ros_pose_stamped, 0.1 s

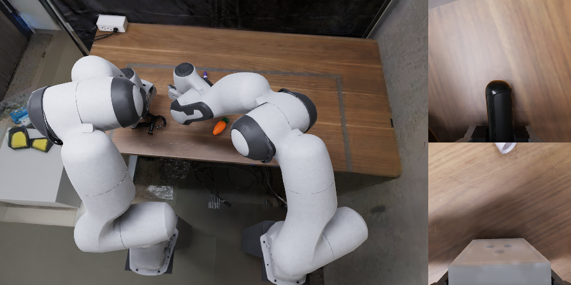R 527 159 31, 0 -1 -100, -43 -90 1, 52. L 496 365 25, -1 -1 -100, 94 -35 0, 19. Camera -21 23 1046, 36 2 -93, 7 -100 1
right_pose: {position: {x: 0.5266, y: 0.1588, z: 0.0314}, orientation: {x: 0.976, y: -0.218, z: 0.000, w: 0.005}}
right_gripper: {position: 0.0519}
left_pose: {position: {x: 0.4956, y: 0.3651, z: 0.0248}, orientation: {x: 0.821, y: 0.571, z: -0.005, w: 0.002}}
left_gripper: {position: 0.0194}

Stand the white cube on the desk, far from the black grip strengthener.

right_pose: {position: {x: 0.5255, y: 0.1517, z: 0.0746}, orientation: {x: 0.976, y: -0.218, z: 0.000, w: -0.001}}
right_gripper: {position: 0.0113}
left_pose: {position: {x: 0.5044, y: 0.3649, z: 0.0171}, orientation: {x: 0.819, y: 0.574, z: 0.001, w: 0.001}}
left_gripper: {position: 0.0425}
